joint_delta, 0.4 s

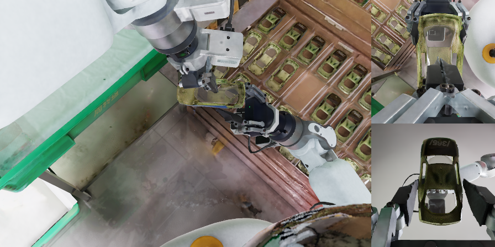R joints -73 68 29 105 -123 -22 66, 369 -100 639, 33 69 65, -91 43 0, 53. L joints 100 75 -85 -92 -80 21 63, 375 -88 663, -16 -35 -92, -91 42 0, 0. Camera 136 52 1213, 33 -12 -94, -33 -94 0

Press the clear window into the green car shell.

R500500500500500500500459 L510502504493502499487500
